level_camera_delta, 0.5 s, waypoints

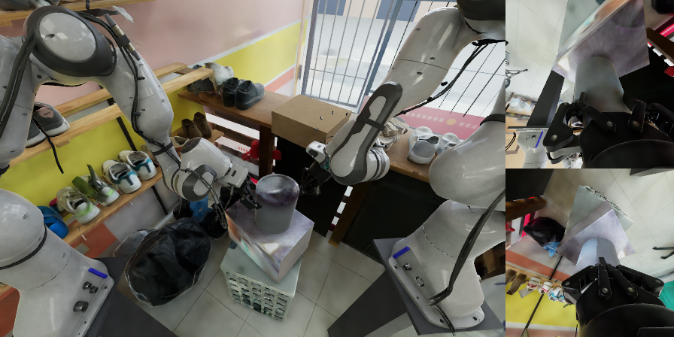R 171 644 542, -41 91 3, 12 9 -99, 0. L 4 651 524, 56 83 9, -13 -2 99, 89. Camera 624, -2 69 73, 100 2 0

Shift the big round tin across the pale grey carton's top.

R381464550504496511501 L498465556503500492501
